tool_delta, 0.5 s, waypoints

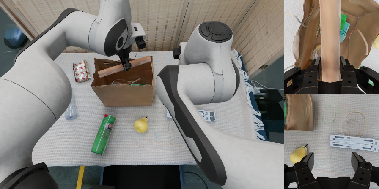R 153 571 286, 0 100 10, 100 0 3, 61. L -78 590 406, -1 100 0, 37 0 -93, 28. Camera 903, 0 91 40, 100 0 0

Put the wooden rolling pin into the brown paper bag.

R500500500500500500500 L492500563500500500472
